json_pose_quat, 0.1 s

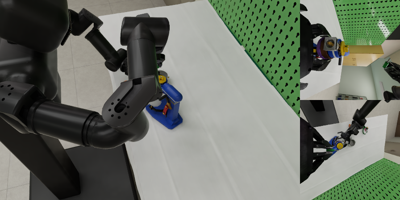R 431 6 389, 41 36 -84, 90 -32 30, 10. L 473 66 165, 56 -83 1, -83 -56 1, 72. Camera 242 -662 1050, 14 60 -79, 97 -23 0
{"right": {"position": [0.431, 0.006, 0.389], "rotation": [0.020, -0.763, -0.581, -0.283], "gripper": 0.010}, "left": {"position": [0.473, 0.066, 0.165], "rotation": [0.334, 0.624, -0.329, 0.625], "gripper": 0.072}}

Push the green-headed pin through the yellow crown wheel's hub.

{"right": {"position": [0.430, 0.004, 0.359], "rotation": [0.012, -0.768, -0.575, -0.283], "gripper": 0.000}, "left": {"gripper": 0.060}}
